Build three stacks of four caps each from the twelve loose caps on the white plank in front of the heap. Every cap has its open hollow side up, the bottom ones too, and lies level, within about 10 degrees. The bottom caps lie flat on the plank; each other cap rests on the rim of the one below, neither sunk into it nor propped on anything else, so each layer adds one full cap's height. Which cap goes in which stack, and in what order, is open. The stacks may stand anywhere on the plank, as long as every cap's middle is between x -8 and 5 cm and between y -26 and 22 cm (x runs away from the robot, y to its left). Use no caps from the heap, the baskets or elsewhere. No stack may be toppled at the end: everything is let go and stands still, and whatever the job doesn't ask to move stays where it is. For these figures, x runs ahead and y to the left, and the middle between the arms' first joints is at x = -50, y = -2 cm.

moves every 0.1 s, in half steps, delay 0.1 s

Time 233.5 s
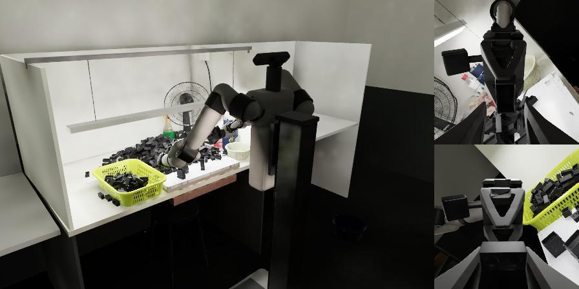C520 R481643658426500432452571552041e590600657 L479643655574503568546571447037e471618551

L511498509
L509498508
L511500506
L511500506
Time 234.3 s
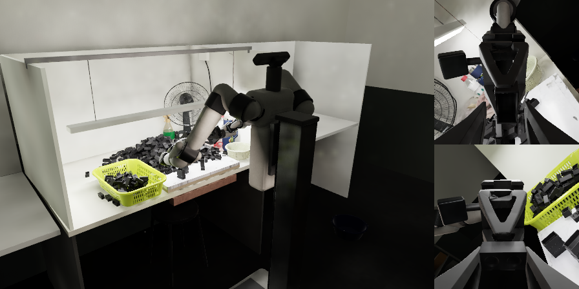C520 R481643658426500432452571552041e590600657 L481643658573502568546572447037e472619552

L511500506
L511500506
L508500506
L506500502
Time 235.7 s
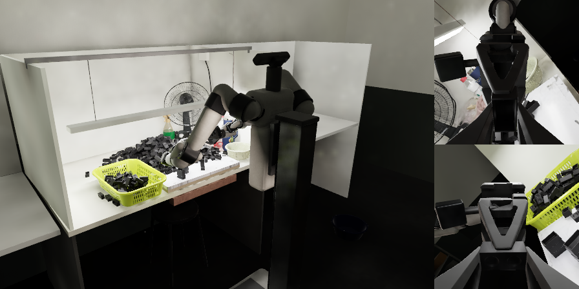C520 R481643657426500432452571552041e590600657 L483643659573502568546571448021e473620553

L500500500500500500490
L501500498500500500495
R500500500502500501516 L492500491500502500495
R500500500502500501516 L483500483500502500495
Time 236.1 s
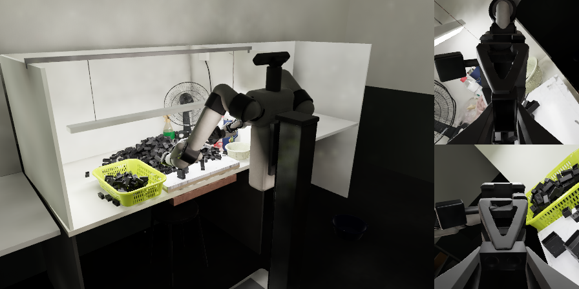C520 R481643657426500432452571552044e590600657 L483643659573502568547571448021e473620552

R502500501500500500511 L478502476500502500505
L483504483
R511502509 L486506486494504511500
R520502517 L484504484492506519500
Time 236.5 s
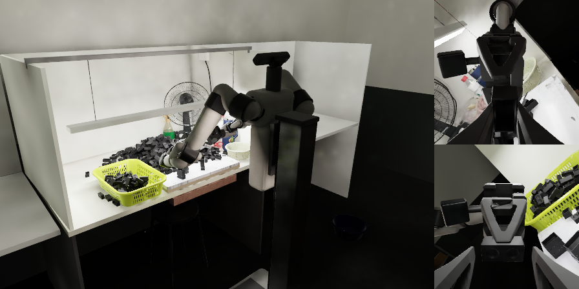C520 R481643657426500432452570552056e590600657 L481644656574502568546571448021e472619552

R525502520 L477504481490508525500
R520502517 L487502487492508516500
R519500518 L489504488492508516500
R523500522 L492510485489508519500
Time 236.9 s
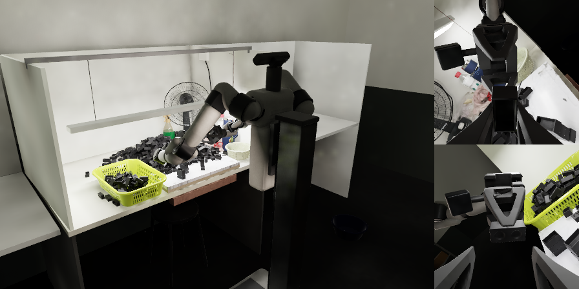C520 R483642659427499432451570552056e591600657 L477643654575514565536574443021e469615550

R527502527 L484510482488510524500
R521504522 L481508479487512528500
R511504512 L478512479486512533500
R505502507 L483510483488508524500
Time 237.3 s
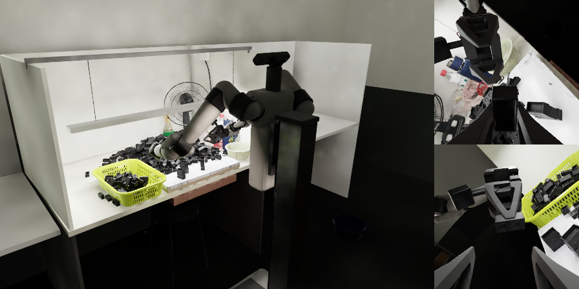C520 R487642661427499432451571551056e592599658 L474645651575530559520574436021e466610549

R505502507 L483510483489510522500
R505502507 L484518479485512527500
R506502505 L484512482489508522500
R506502505 L480512481488508524500
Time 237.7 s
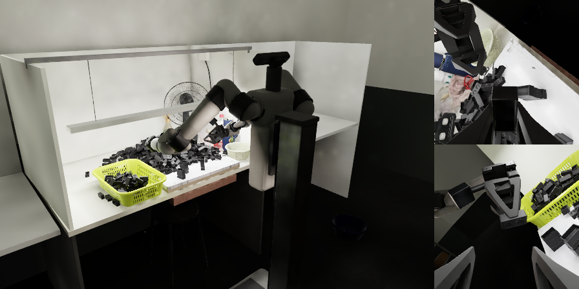C520 R487642662427499432451571551056e592599658 L470647648572546552505571430021e463605549

R503502503 L481518479484512528500
R503502503 L484512484488510524500
R503502505 L483510486489508522500
R505502504 L480518481485510527500
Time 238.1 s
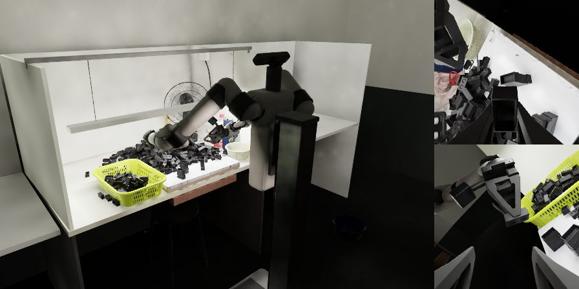C520 R487642662427499432451571551056e592599658 L467649645566561544490566425021e462601549

R503502503 L481514482488508524500
R503502503 L482510485489510522500
L480518481485512527500
L484514484489508522500
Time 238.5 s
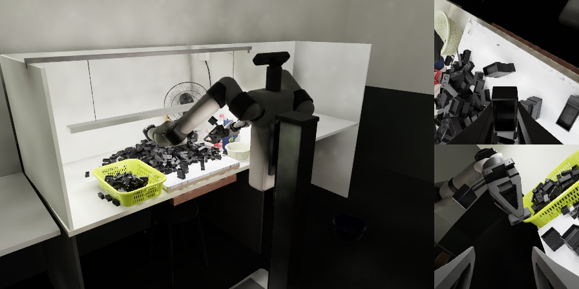C520 R487642662427499432451571551056e592599658 L463652643557574535475557421021e461599549

L486514486489508522500
L481520482485510527500
L482516485486508523500
L485514487489508522500
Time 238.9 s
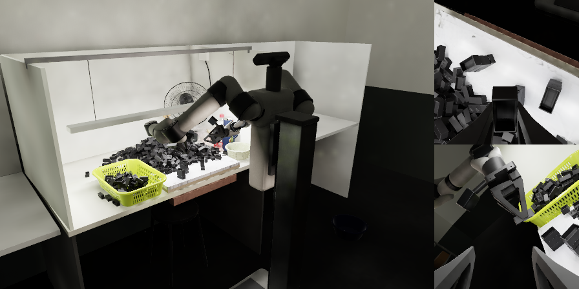C520 R487642662427499432451571551056e592599658 L460655640546585527463546419021e460596550

L482520485487510528500
L487516484488510521500
L485516487488508521500
L482522487487510528500
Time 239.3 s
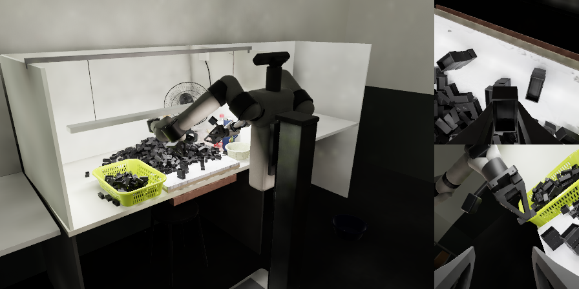C520 R487642662427499432451571551056e592599658 L457659638534592518452534419021e460595550

L491518490489508522500
L495514493489508519500
L489516491489508522500
L494516495489510522500
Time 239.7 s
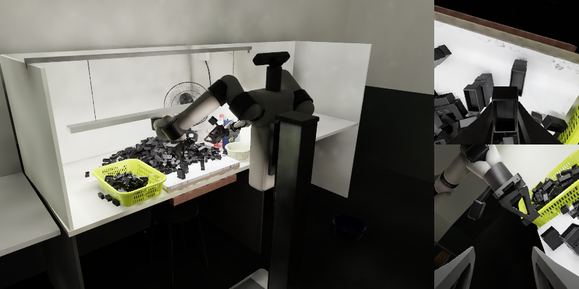C520 R487642662427499432451570551056e592599658 L454663636519598510444519420021e460595551

L497510497491506514500
L497510497493506512500
L494512495492506516500
L497516495492506516500
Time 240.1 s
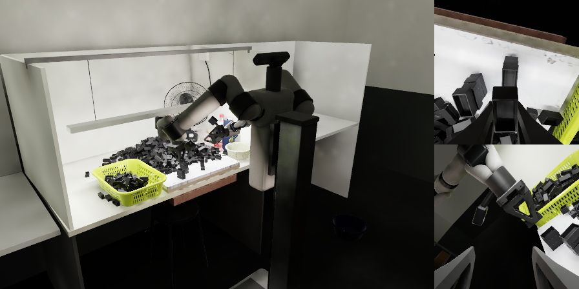C520 R487642662427499432451570551056e592599658 L453665635509599505439509421021e460595552

L501512498493506515500
L498510499493504512500
L500510497495504506500
L500510497
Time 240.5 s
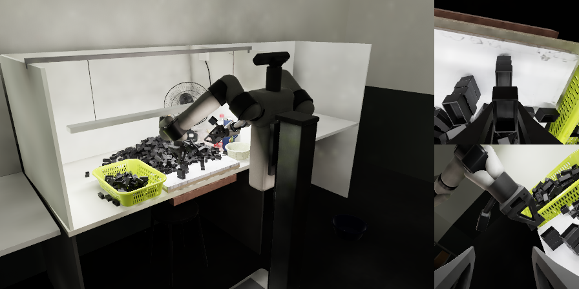C520 R487642662427499432451570551056e592599658 L453668635501600501436501423021e461596553

L498512496
L500512497
L500514497
L498512496e499494504
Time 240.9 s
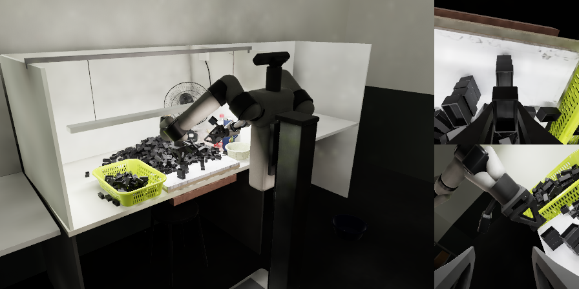C520 R487642662427499432451570551056e592599658 L453669636500600500436500424021e461596554

L498512496e500494503
L497512495
L494510498
L498510499
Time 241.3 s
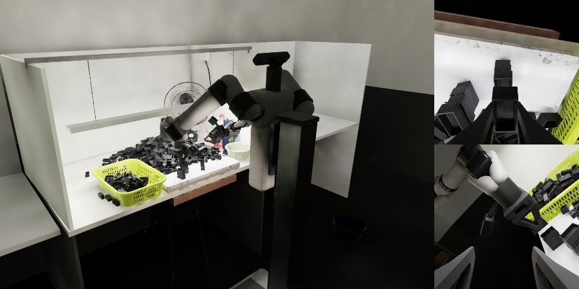C520 R487642662427499432451570551056e592599658 L454671635500600500435500424021e461596554

L498510499
L498510499
L500508497
L500504497
